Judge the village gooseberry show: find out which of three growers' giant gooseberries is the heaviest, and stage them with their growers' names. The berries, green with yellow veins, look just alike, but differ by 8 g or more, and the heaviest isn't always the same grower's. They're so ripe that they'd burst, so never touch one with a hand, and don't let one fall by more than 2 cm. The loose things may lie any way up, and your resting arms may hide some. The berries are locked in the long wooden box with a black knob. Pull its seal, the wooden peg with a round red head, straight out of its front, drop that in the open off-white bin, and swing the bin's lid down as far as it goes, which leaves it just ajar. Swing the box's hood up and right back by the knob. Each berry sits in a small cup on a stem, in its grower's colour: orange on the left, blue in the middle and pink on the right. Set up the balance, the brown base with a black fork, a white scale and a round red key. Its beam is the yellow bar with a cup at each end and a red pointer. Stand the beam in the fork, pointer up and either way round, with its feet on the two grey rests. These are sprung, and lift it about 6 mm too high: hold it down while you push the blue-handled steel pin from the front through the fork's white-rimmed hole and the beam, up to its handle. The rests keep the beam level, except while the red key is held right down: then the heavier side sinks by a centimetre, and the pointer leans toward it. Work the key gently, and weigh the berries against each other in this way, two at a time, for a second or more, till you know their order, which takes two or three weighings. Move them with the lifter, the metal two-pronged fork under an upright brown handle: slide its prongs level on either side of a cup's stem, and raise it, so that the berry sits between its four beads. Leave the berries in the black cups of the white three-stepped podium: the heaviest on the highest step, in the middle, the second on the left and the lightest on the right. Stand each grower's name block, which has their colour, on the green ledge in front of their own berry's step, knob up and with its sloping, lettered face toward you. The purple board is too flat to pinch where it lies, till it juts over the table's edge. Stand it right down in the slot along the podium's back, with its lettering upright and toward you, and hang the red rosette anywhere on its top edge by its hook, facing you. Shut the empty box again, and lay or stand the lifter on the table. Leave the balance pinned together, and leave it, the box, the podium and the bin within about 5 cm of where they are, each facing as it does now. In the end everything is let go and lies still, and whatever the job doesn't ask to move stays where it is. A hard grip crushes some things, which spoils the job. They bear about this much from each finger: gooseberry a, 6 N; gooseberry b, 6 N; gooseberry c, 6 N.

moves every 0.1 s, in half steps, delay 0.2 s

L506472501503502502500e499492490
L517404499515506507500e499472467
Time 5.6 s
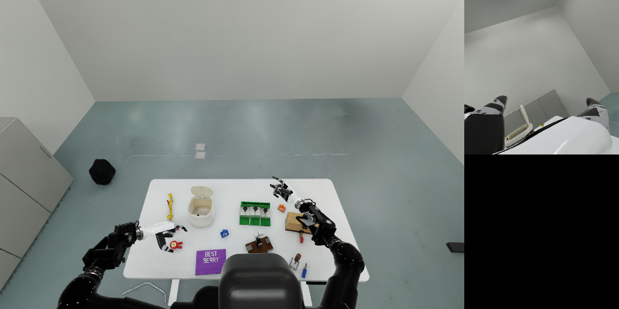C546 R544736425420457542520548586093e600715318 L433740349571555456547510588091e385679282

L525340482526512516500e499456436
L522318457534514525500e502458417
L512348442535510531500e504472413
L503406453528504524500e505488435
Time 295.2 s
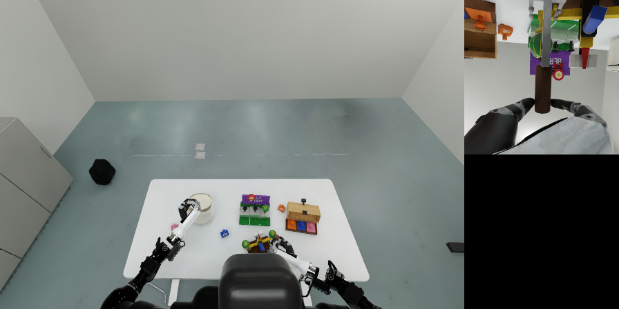C546 R542747354483527595402503481020e623717264 L443722392477494597596483522000e394723285

hold
R502490489
R504480482
R508464465
R509452451
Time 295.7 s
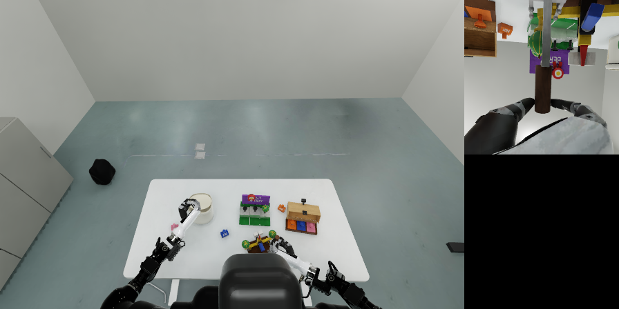C546 R542745352483527595402503481020e624712263 L443722392477494597596483522000e394723285

R506462456
R504476467
R503490483e501474491
R500500493e499500490
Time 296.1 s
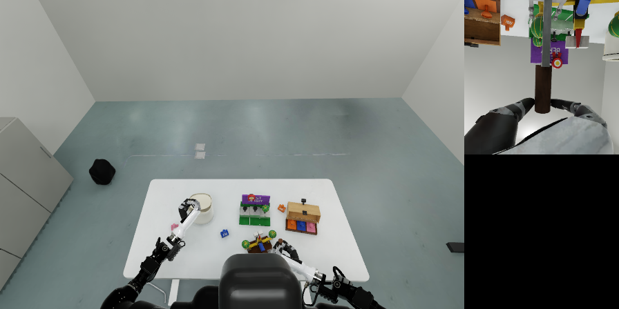C546 R544736344483527595402502481020e626701261 L443722392477494597596483522000e394723285

hold
hold
hold
R503504507e501504503
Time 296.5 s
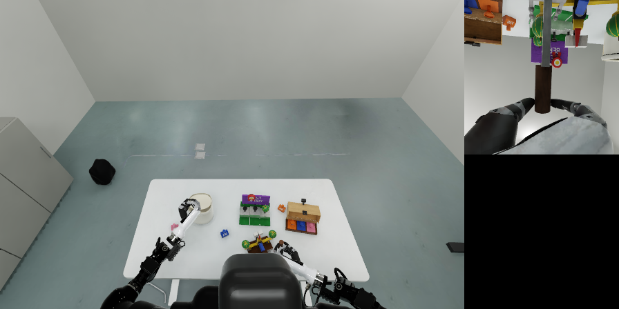C546 R544736343483527595402503481020e626699260 L443722392477494597596483522000e394723285

R514518520499500494490e500512507
R530536542498504487490e501518514
R540546557499508483490e501524524
R542548566498508480490e501526533
R541544570498506480490e500524535
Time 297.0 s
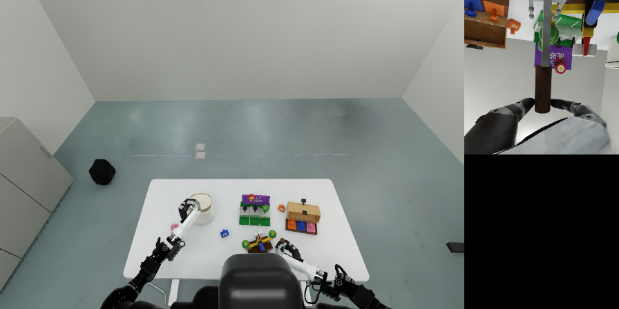C546 R548742350486530594402510483020e626701263 L443722392477494597596483522000e394723285

R538534568499506483490e499520537
R531524557499504486490e499514532
R520514536501502491490e499508521
R511504516e499504509
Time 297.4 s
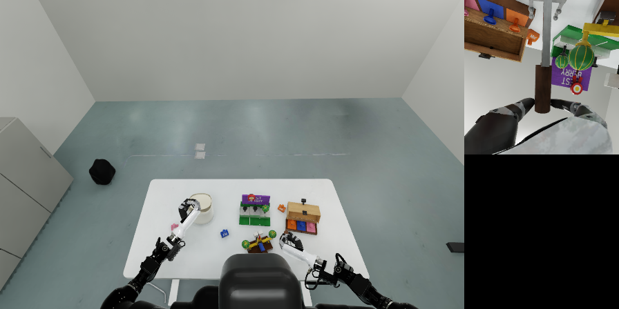C546 R555751362493533594404522485020e626705269 L443722392477494597596483522000e394723285

R504502505
R503502502
R503502502
R503502502
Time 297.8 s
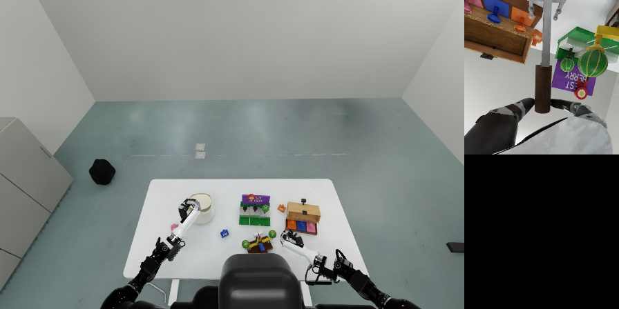C546 R556751364494533594404524486020e626706271 L443722392477494597596483522000e394723285

R503502502
R503502502
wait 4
L510506499496502500500e502500501
L535520500489506498500e507508507
L572538497480514497500e517518515
L611550491474522496500e526526523
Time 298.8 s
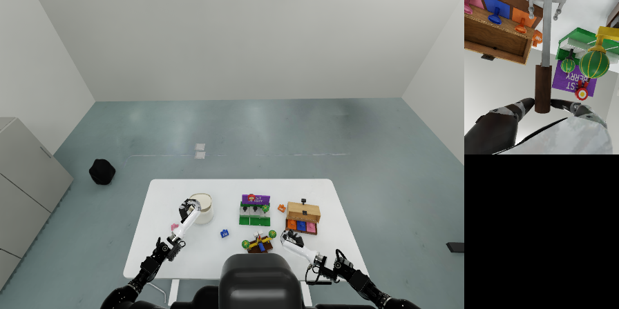C546 R556751364495533594404524486020e626706271 L446724392478498598596483521000e395724286

L643554477470528496500e534530528
L668552463469534497500e543534533
L688546439468542502500e550534538
L694538417469548504500e553532540
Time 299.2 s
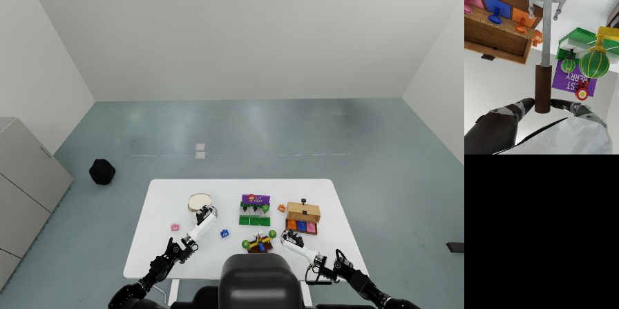C546 R556751364495533594404524486020e626706271 L473738387497521598599487506000e401729290

L690524396474550508500e556528539
L676514381480552509500e557524537
L656504375487550511500e556520535
L627498381493546512500e552514530
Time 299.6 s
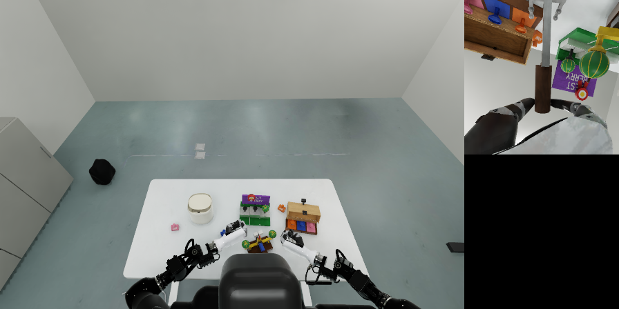C546 R556751364495533594404524486020e626706271 L511747365528542587596492473000e411735297

L599492392496540510500e544510524
L567492417498530508500e533506518
L540492450500518504500e522504511
L517494480502508501500e509502505
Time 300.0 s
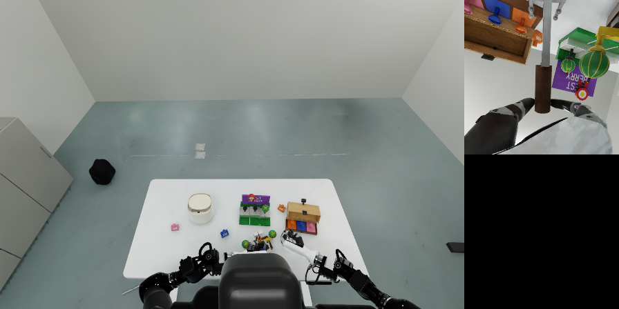C546 R556751364495533594404524486020e626706271 L531748343546549574585499448000e419737302

L505496496
hold
hold
hold
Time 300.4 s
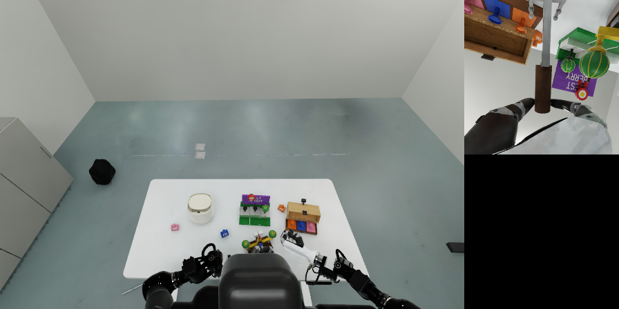C546 R556751364495533594404524486020e626706271 L533747341548549572583499445000e421738303

hold
L500512500
L500524500
L499526497
L501526498
L501528498e508518479
L501530498e507518476
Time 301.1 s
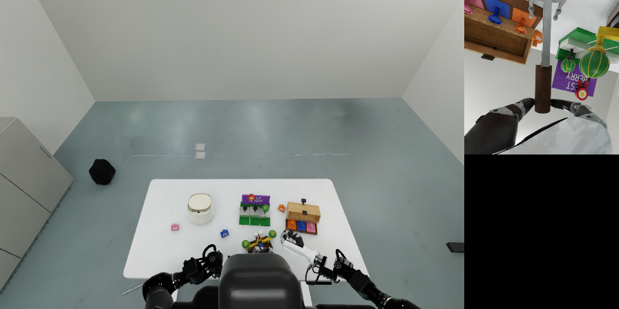C546 R556751364495533594404524486020e626706271 L533751341548549573583500445000e421739301

L501534494
L499532497
L499532497
L501526498
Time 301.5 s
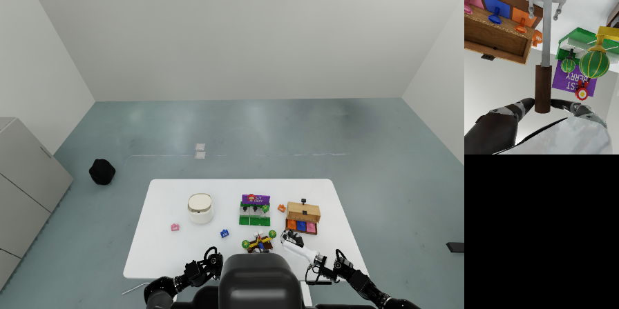C546 R556751364495533594404524486020e626706271 L533757341548549573583500445000e422741299

L501524498
L501524498
L499524497
L501522498
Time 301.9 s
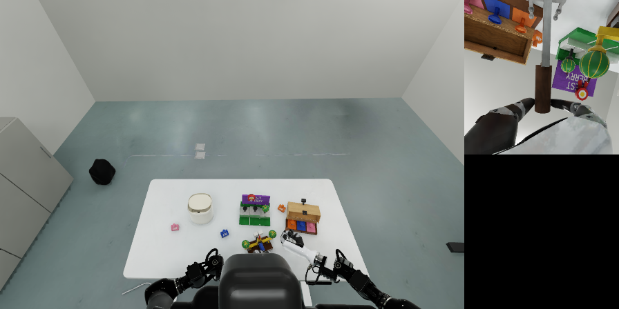C546 R556751364495533594404524486020e626706271 L533762341548549573583500445000e423742298

L501520498e498494508
L501518498e497492512
L497514505
L498514503
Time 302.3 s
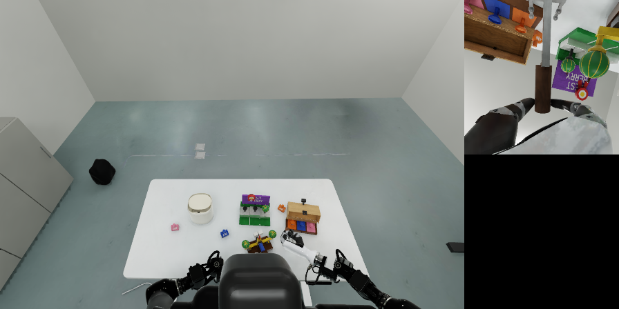C546 R556751364495533594404524486020e626706271 L533767340549549572583499445000e423742298

L500514500
L501512498
L499510497
L499510497e496494510
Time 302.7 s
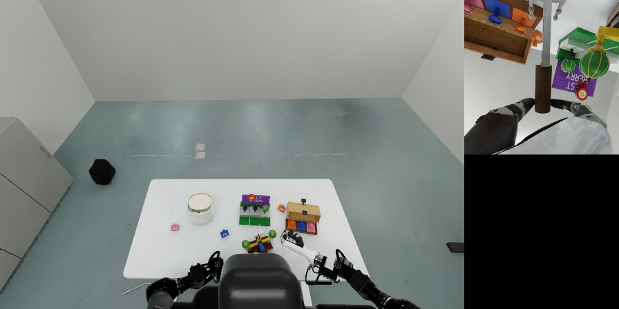C546 R556751364495533594404524486020e626706271 L533769341548549573583500445000e423742298

L502510497e498492511
L499506506
L499508502
L500508500
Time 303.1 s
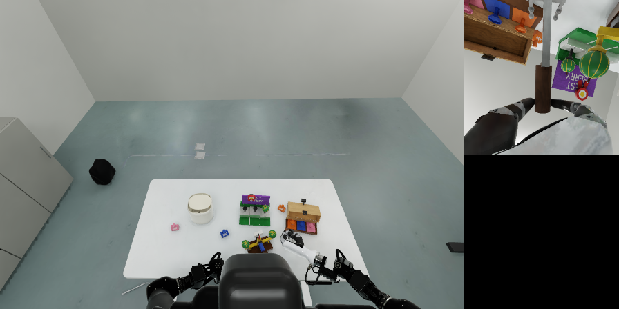C546 R556751364495533594404524486020e626706271 L533771341548549572583499445000e423741299

L501508498
L501510498
L499510497
L499510497
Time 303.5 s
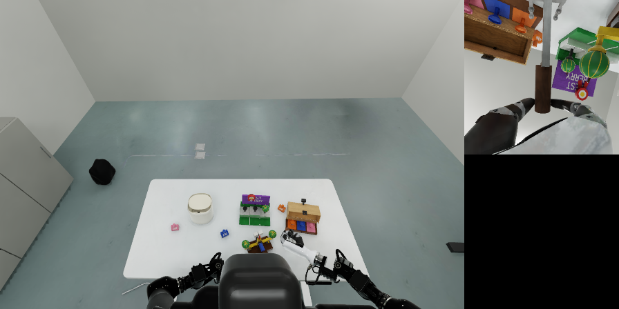C546 R556751364495533594404524486020e626706271 L533773341548549573583500445000e423741299

L501510498e499496509
L501506498e499494509
L500498504
hold
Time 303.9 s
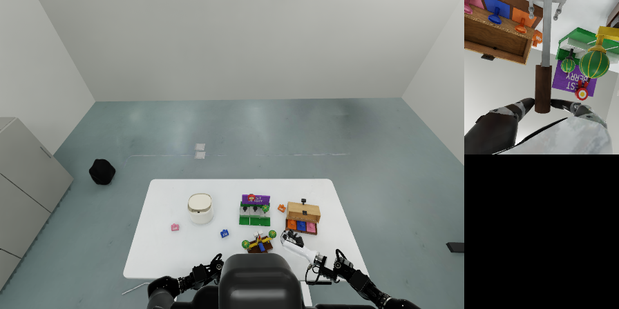C546 R556751364495533594404524486020e626706271 L533774341549549572583499445000e424741300

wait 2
L500504500
L500508500
L500512500
L501514498
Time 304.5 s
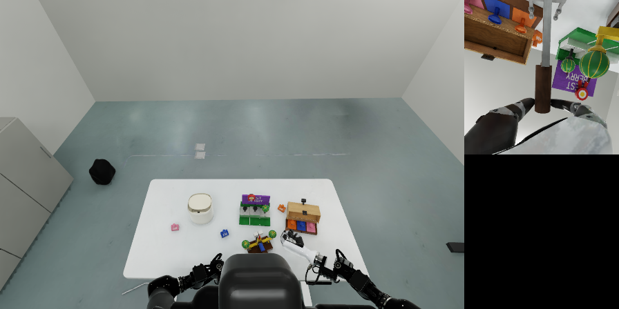C546 R556751364495533594404524486020e626706271 L533775341548549573584499445000e424741300

L502514497
L500510496
L500508496
L501510498
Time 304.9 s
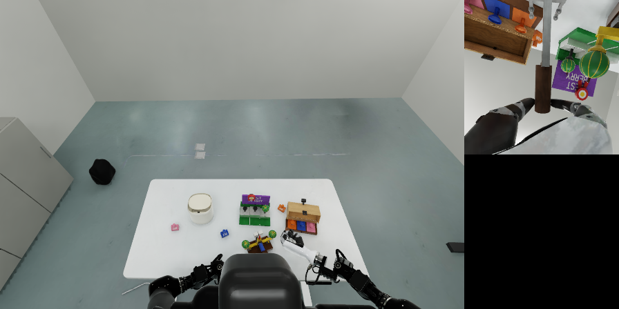C546 R556751364495533594404524486020e626706271 L533777341548549573584499445000e424741300

L501512498
L502510497
L502510497e501494510
L502510497e501494510
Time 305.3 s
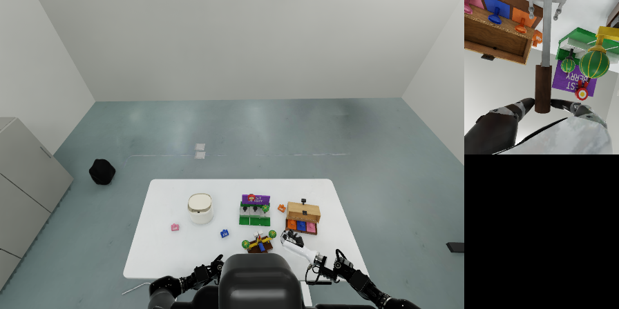C546 R556751364495533594404524486020e626706271 L533779341548549573584500445000e425741300

L499504506
L499506502
L500508500
L501508498
